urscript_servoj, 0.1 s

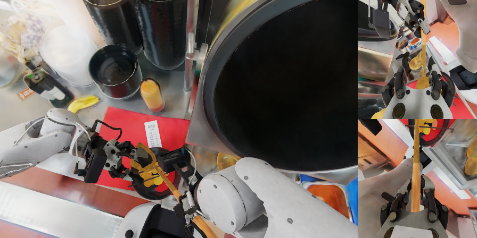R joints -101 77 135 -117 88 5 58, 218 -9 330, -23 27 -94, 60 -72 -35, 22. L joints -5 -8 14 -119 69 -39 50, 267 115 331, -15 -98 -13, -87 19 -45, 47. Camera 256 17 872, 30 9 -95, 27 -96 0
servoj([-1.7712, 1.3385, 2.3577, -2.0475, 1.5277, 0.0873, 1.0046]) # right
rq_move(209) # right
servoj([-0.0820, -0.1389, 0.2393, -2.0692, 1.2028, -0.6884, 0.8707]) # left
rq_move(156) # left

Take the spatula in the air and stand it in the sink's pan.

servoj([-1.7387, 1.1942, 2.2902, -2.1230, 1.5296, 0.0431, 1.1222]) # right
rq_move(255) # right
servoj([-0.1156, -0.1014, 0.2143, -2.0603, 1.2020, -0.7482, 0.8938]) # left
rq_move(154) # left
